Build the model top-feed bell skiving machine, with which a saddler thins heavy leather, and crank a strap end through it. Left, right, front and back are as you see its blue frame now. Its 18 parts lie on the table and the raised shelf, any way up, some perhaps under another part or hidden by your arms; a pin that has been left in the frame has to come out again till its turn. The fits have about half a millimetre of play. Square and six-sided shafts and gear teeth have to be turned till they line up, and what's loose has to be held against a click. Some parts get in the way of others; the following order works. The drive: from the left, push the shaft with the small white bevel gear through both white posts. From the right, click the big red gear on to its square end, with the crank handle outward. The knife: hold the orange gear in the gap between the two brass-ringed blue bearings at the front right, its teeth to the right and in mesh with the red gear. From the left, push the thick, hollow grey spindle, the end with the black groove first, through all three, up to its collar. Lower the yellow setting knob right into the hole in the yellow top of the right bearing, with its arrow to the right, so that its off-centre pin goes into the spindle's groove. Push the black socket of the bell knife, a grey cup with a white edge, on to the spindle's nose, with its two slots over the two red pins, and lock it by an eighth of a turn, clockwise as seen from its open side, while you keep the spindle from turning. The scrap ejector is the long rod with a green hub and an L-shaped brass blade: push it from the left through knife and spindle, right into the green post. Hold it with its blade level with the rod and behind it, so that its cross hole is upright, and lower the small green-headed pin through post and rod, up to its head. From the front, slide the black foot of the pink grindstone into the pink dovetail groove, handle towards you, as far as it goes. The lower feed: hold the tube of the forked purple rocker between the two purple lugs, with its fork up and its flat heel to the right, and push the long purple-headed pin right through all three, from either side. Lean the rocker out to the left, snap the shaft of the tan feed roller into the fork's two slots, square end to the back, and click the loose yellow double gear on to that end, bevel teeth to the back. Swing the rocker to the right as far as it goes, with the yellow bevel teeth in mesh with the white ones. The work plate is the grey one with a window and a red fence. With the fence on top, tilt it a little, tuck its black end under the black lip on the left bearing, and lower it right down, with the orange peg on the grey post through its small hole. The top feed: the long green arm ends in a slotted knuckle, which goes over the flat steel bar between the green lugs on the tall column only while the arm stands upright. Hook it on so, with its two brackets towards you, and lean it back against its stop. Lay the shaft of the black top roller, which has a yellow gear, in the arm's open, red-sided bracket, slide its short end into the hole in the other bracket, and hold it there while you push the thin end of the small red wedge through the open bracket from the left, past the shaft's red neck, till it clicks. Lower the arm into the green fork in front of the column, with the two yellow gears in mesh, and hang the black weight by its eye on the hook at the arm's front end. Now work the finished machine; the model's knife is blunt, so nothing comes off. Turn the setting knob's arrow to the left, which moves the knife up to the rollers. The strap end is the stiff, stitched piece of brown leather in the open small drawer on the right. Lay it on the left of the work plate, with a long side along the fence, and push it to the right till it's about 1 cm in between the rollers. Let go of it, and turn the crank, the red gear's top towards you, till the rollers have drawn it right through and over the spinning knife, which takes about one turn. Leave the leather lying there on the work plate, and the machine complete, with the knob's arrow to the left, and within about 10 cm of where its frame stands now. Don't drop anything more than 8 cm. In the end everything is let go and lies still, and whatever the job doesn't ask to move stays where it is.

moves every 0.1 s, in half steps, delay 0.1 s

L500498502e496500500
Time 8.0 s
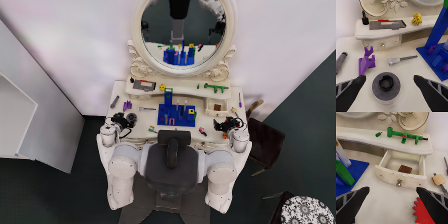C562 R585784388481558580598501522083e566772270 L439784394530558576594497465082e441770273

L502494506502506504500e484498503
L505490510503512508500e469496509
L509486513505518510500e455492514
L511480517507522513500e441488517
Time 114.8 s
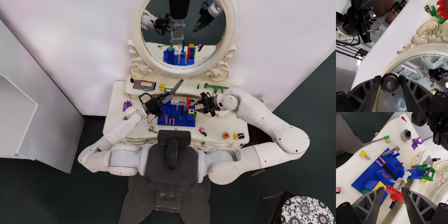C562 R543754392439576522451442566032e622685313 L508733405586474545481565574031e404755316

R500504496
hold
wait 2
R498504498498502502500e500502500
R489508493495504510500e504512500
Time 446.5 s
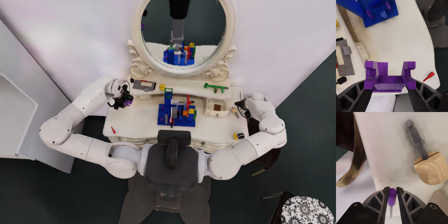C562 R633802426504590543401498513015e619703331 L438756402511598519467521408045e392682321

R462438479495524512490
R452444474495528514490
R449450470495530514490
R447452468495530516490
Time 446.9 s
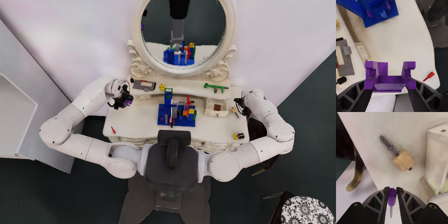C562 R625791420505593538406491533015e622699324 L438756402511598519467521408045e392682321

R447450470495530516490
R451450470495532514490
R452450472495530514490
R451452470495530514490
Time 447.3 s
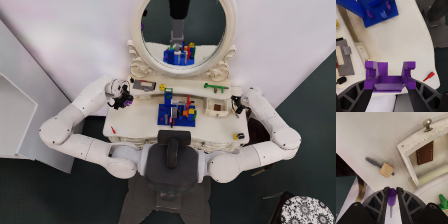C562 R615782413503595532418484555015e624698317 L438756402511598519467521408045e392682321

R451452470495532514490
R449452470495530514490
R451450470495530514490
R451450468495532514490
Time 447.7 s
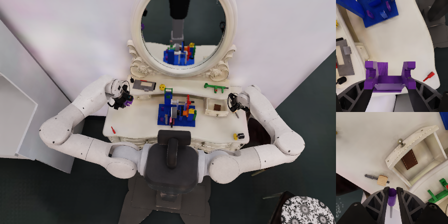C562 R607775407501596528433480571015e625697314 L438756402511598519467521408045e392682321

R451452468495532514490
R451452468495530514490
R453452470495530514490
R451452470495530516490
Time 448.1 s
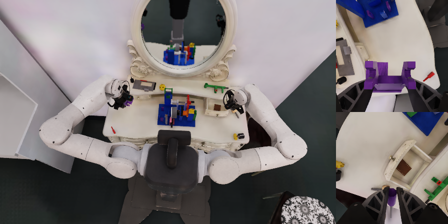C562 R597766400497597523454478586015e625697311 L438756402511598519467521408045e392682321

R451452468495532514490
R453452468495532514490
R470470482497516508490
R492490495
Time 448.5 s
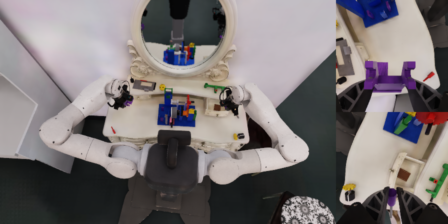C562 R588756394492598520476478595015e626696310 L438756402511598519467521408045e392682321

hold
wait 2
L506504500500502498490e500500504
L524516498495502490490e505496514
L550532496489502483490e513492531
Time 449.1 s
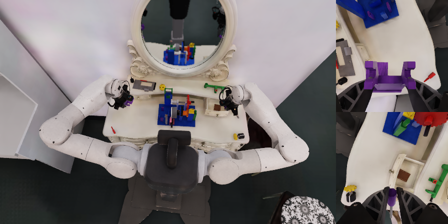C562 R588756393492598520476478595015e626696310 L441757402514597517467521408045e393681323

L570544498484502475490e520492547
L590552501479500468490e525496558
L604558501477496462490e530504568
L615558503478492458490e532514572
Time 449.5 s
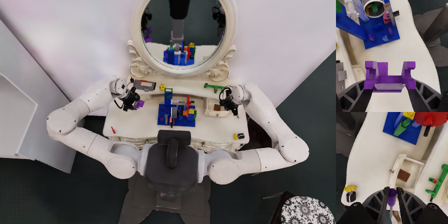C562 R588756393492598520476478595015e626696310 L457765401533594506471516406045e396681332

L619556506478488456490e534524571
L615552509478484458490e536532571
L605546511479480464490e533538563
L589540511481480469490e530538552
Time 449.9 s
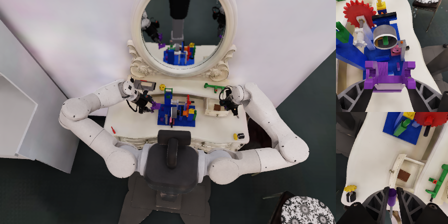C562 R588756393492598520476478595015e626696309 L484777403563578497486507401045e404686347

L567530511486484475490e523532538
L539520507493490485490e514522523
L514510505498496494490e505510510
hold
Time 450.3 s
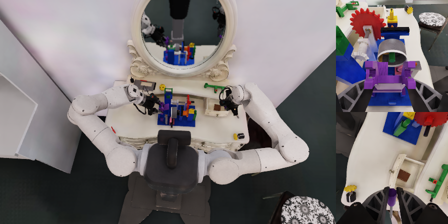C562 R588756393492598520476478595015e626696309 L493781404572569498495502400045e407691353

hold
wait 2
L500504500
L500510500
L500512500
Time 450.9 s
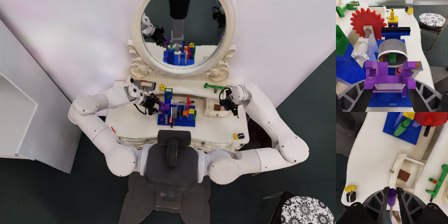C562 R588756393492598520476478595015e626696309 L493782404572569497495502400045e408691353

L498512500
L498512500
L498512500
L498512500
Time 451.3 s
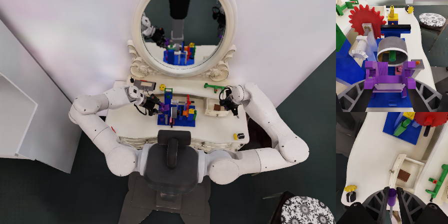C562 R588756393492598520476478595015e626696309 L493784404573569497495502400045e408692354

L498508502
L498504500
hold
hold
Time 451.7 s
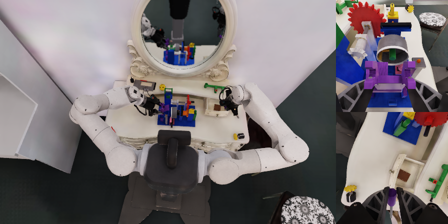C562 R588756393492598520476478595015e626696309 L493785404572569497495502400045e409693354

L498506498
L498512498498500502490
L498514496
L496514496
L496512498498500500490
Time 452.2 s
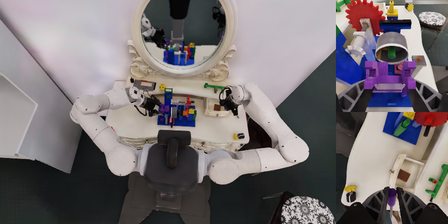C562 R588756393492598520476478595015e626696309 L493786404572569497494501400045e409693355

L498510498
L498510498496500500490
L498510498
L498506500
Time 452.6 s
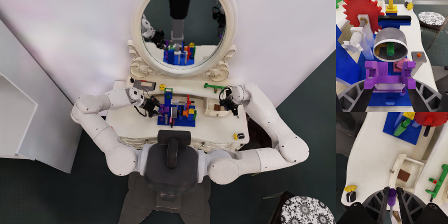C562 R588756393492598520476478595015e626696309 L493789403572569496494499400045e409694355

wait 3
L500502498
hold
L500504498
L502504498500502498490
L500506498
L498506500
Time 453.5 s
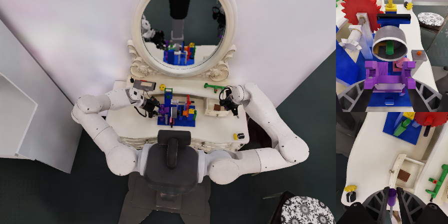C562 R588756393492598520476478595015e626696309 L493790403572569495494499400045e410695356

L500506500
L500506500
L500506500
L500506500
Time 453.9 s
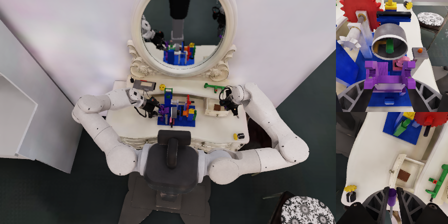C562 R588756393492598520476478595015e626696309 L493791403572569495494499400045e410696356

L500508500
L500508500
L500508500
L500508500
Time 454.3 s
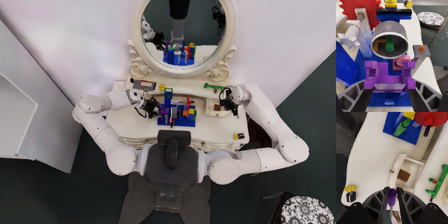C562 R588756393492598520476478595015e626696309 L493792403572569495494499400045e410696357

L500508500
L500508500
L500504500
hold
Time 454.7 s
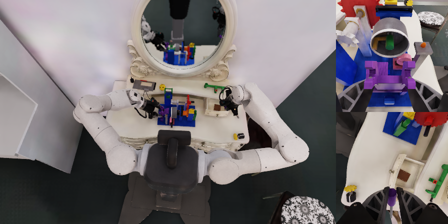C562 R588756393492598520476478595015e626696309 L493793403572569495494499400045e411697357

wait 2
R500502504e500502498
R503510508504500502490e502508496
R507520515510498501490e503516490
R510532521514496501490e505522486
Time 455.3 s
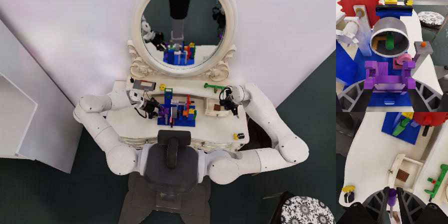C562 R588758395491597524476475594015e626698308 L493793403572569495494499400045e411697357

R510542525518496501490e504526482
R514548525520494502490e506532475
R514552523522492502490e506534469
R516554519526492502490e505534461
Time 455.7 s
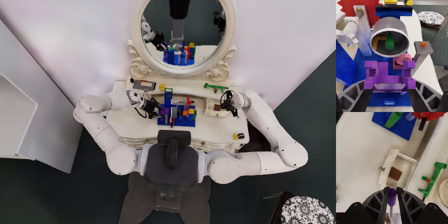C562 R591767401489592538472460587015e627704303 L493794403572569495494499400045e411697357

R515554511526492502490e502532456
R514552501526490502490e500528450
R511548493526488502490e497522444
R508546479526488502490e495516440
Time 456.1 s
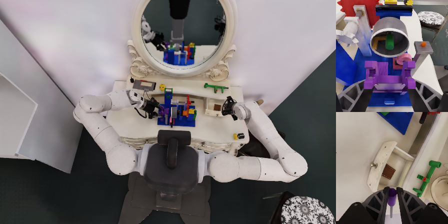C562 R594776404484581556466442574015e627709293 L493793403572569495494499400045e411697357

R507540467524486500490e493506436
R502534456522484500490e489496435
R498528446520482500490e487488435
R493522434516480501490e485478437
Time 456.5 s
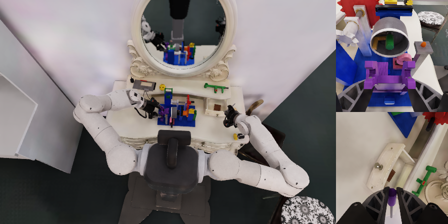C562 R594782396476570568458430558015e625709280 L493793403572569495494499400045e411697357

R486516425514478503490e481470439
R481512419512478503490e479462446
R479510415506478503490e478458452
R477504416504478504490e479454460
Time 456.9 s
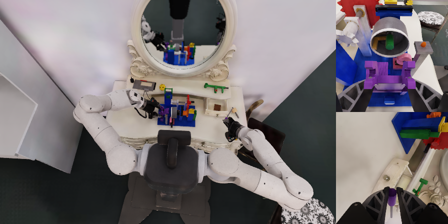C562 R590784381463562569452424543015e621703269 L493793403572569495494499400045e411697357

R475500418502480504490e479452466
R475500420498480504490e480452474
R476496426498482504490e480456480
R479494436498484504490e483460483
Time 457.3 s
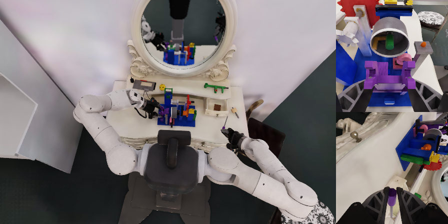C562 R585783365452560564449422535015e617694263 L493793403572569495494499400045e411697357

R482496447496488504490e485468489
R487496463496492502490e490476495
R492498479e494484497
R495498490e498494500
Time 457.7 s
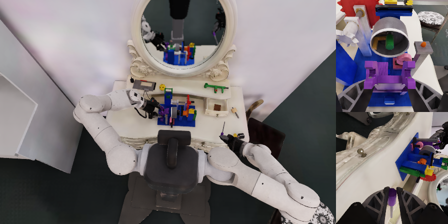C562 R582782357446560559448421533015e615689261 L493793403572569495494499400045e411697357

hold
hold
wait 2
R494500499502494502490e505498508
R477500488505486508490e512492525
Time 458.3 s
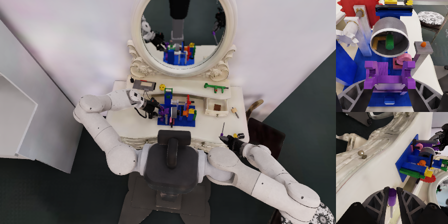C562 R582782357446560559448421532015e615688262 L493793403572569495494499400045e411697357

R454502474505476514490e520486543
R436502459506468520490e525486554
R434498449504468526490e525492558
R444496448502472524490e520496551
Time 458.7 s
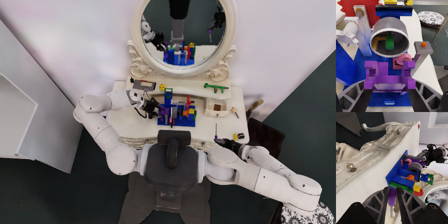C562 R570780350427547549455412517015e618686270 L493793403572569495494499400045e411697357

R463498461499482516490e513500533
R485500483499492506490e505500514
R496502496
hold
